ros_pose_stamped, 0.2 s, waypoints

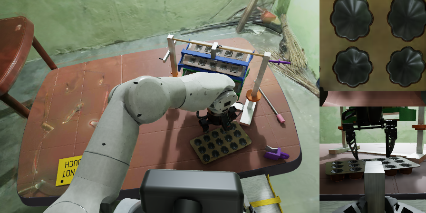R 140 -162 44, 97 24 -3, 24 -97 -1, 14. L 446 -88 23, 3 -3 -100, -42 91 -4, 82. Camera -4 -11 851, 54 17 -82, 9 -99 -14
right_pose: {position: {x: 0.1399, y: -0.1620, z: 0.0440}, orientation: {x: -0.714, y: -0.084, z: -0.689, w: 0.089}}
right_gripper: {position: 0.0139}
left_pose: {position: {x: 0.4465, y: -0.0883, z: 0.0232}, orientation: {x: -0.216, y: 0.976, z: -0.018, w: 0.009}}
left_gripper: {position: 0.0819}

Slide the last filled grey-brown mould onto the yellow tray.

right_pose: {position: {x: 0.1402, y: -0.1620, z: 0.0441}, orientation: {x: -0.714, y: -0.084, z: -0.689, w: 0.089}}
right_gripper: {position: 0.0000}
left_pose: {position: {x: 0.4364, y: -0.0979, z: 0.0211}, orientation: {x: -0.188, y: 0.982, z: -0.016, w: 0.005}}
left_gripper: {position: 0.0824}
